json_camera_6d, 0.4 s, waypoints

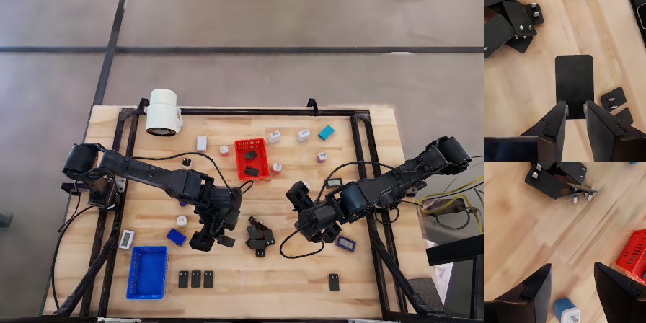R 170 155 909, -41 21 88, -64 -76 -11, 31. L -66 221 907, 25 75 61, -35 66 -67, 14. Camera 1041, 1 -41 -91
{"right": {"position": [0.170, 0.155, 0.909], "rotation": [-0.648, 0.613, -0.452, -0.639, -0.761, -0.115], "gripper": 0.031}, "left": {"position": [-0.066, 0.221, 0.907], "rotation": [0.903, 0.045, -0.427, -0.349, 0.657, -0.668], "gripper": 0.014}}

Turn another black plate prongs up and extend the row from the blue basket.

{"right": {"position": [0.238, 0.150, 0.925], "rotation": [-0.822, 0.030, -0.568, -0.289, -0.882, 0.372], "gripper": 0.030}, "left": {"position": [-0.066, 0.308, 0.923], "rotation": [0.319, 0.699, -0.640, -0.946, 0.271, -0.176], "gripper": 0.007}}
